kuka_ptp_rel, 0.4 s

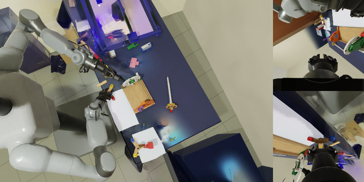R joints -2 57 -83 105 -101 10 -37, 405 94 17, 47 53 -70, -75 66 0, 31. L joints 16 -26 39 -119 62 3 5, 505 29 317, 63 -75 -20, 30 47 -83, 22. Camera 461 -308 1344, 9 23 -97, 93 -36 0

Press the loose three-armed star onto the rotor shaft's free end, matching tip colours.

R: PTP_REL {A1 1.00, A2 -1.16, A3 0.72, A4 1.76, A5 1.33, A6 0.75, A7 0.45}
R: GRIP(0.0)
